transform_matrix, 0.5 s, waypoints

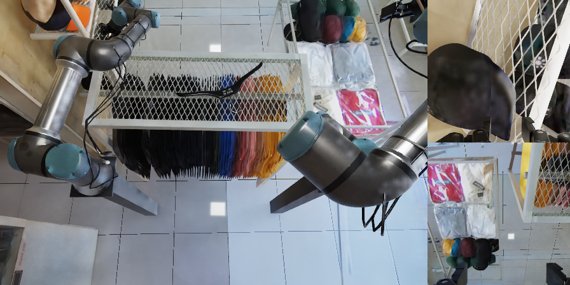R 373 -551 692, 47 -1 -88, 2 100 0, 87. L 845 605 89, -14 71 -69, 25 -65 -72, 38. Camera -259 17 1338, 35 -1 -94, -2 -100 0
right matrix: -0.885 0.024 0.466 0.373 0.023 1.000 -0.008 -0.551 -0.466 0.004 -0.885 0.692; gripper: 0.087
left matrix: 0.959 0.246 -0.142 0.845 0.272 -0.654 0.706 0.605 0.080 -0.716 -0.693 0.089; gripper: 0.038

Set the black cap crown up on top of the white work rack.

right gripper: 0.088
left matrix: 0.950 0.256 -0.177 0.830 0.305 -0.649 0.697 0.662 0.063 -0.717 -0.695 0.027
